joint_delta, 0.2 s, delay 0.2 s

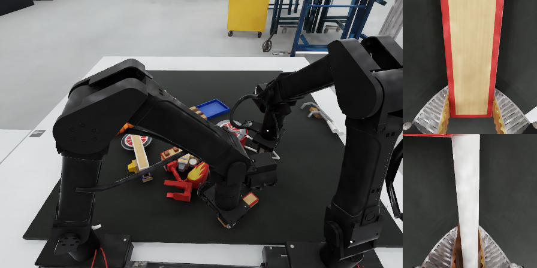R joints 19 108 66 -43 1 -37, 327 -185 37, 8 0 -100, 81 -59 6, 13. L joints -75 114 69 -44 -1 -24, 97 -46 17, 1 -1 -100, -77 -64 0, 30. Camera -195 -3 566, 75 4 -66, 4 -100 -1

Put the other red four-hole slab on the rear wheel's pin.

R500500500500500500487 L536420631288503505470
